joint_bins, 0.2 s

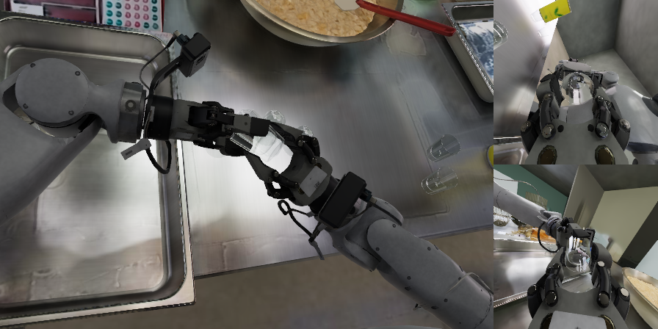R joints -72 -53 45 -109 -81 -3 -26, 379 24 253, 47 80 38, 71 -59 37, 46. L joints 37 -46 -32 -86 -53 -20 -62, 391 33 253, -13 -99 -1, -25 2 97, 52. Camera 151 196 704, 37 -29 -88, -11 -96 26

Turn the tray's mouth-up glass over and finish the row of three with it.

128 128 128 128 128 128 128 84 128 128 128 128 128 128 128 102
